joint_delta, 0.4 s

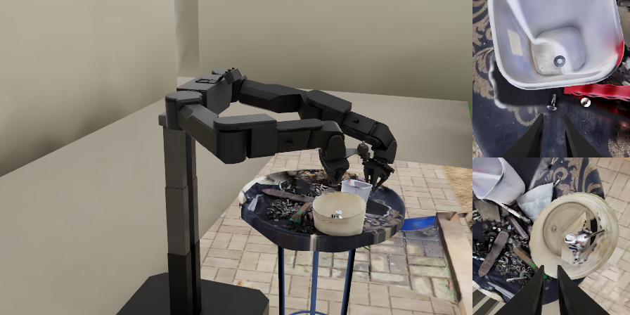R joints -91 48 92 -88 -107 -11 73, 616 -218 172, 7 33 -94, 46 -85 -26, 14. L joints 81 0 -109 13 -23 -60 74, 710 70 37, -19 -58 -80, -84 51 -17, 22. Torso joints 60. Base. Camera 799 -1735 790, -30 89 -34, 95 31 0

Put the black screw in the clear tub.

R495503504499499501500501 L500504500498500500501501 B500500500
